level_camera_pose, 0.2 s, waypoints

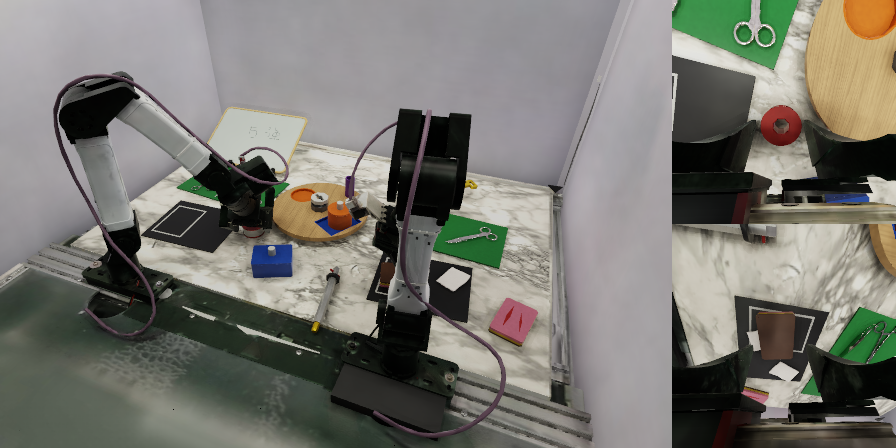R 141 606 704, -33 94 6, 13 -2 99, 88. L -213 654 878, 7 73 68, 100 -1 -9, 79. Camera 673, 0 59 80, 100 0 0
R535651426467594506513498599088 L447664470507573568600499491079

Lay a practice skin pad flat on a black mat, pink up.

R535651424466594504513500599088 L446665469506575566600500490080
